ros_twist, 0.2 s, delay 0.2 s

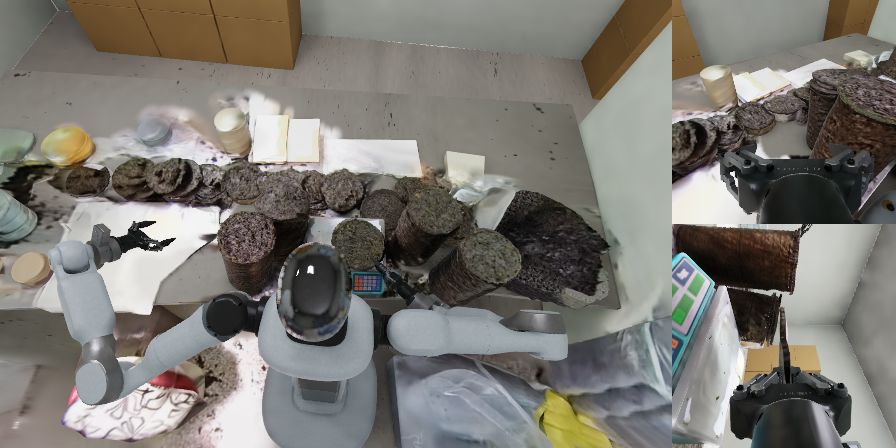R 301 -157 335, 63 78 2, -2 -1 100, 10. L 299 573 426, 68 -42 -60, -51 -86 1, 102. Camera -192 -43 1540, 46 3 -89, 11 -99 2

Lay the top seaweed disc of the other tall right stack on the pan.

right_twist: {linear: {x: 0.013, y: 0.054, z: -0.115}, angular: {x: -0.01, y: -0.03, z: -0.36}}
right_gripper: {position: 0.008}
left_twist: {linear: {x: 0.000, y: 0.000, z: 0.000}, angular: {x: 0.00, y: 0.00, z: 0.00}}
left_gripper: {position: 0.102}
